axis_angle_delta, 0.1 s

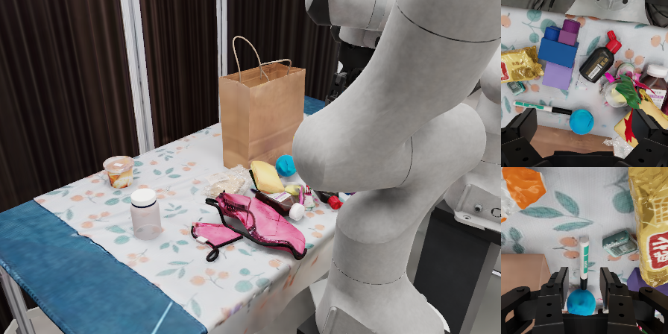R 419 -258 83, 0 62 -78, -100 1 1, 30. L 277 -70 239, 14 -1 -99, -16 99 -3, 85. Camera -241 750 616, 61 -62 -49, -71 -71 1

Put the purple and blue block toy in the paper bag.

right position: 0.1 0.0 0.1; rotation: 0.89 -0.44 -0.14 0.2; gripper: 3.0
left position: -1.8 -3.5 -5.3; rotation: 0.10 -0.51 -0.85 10.1
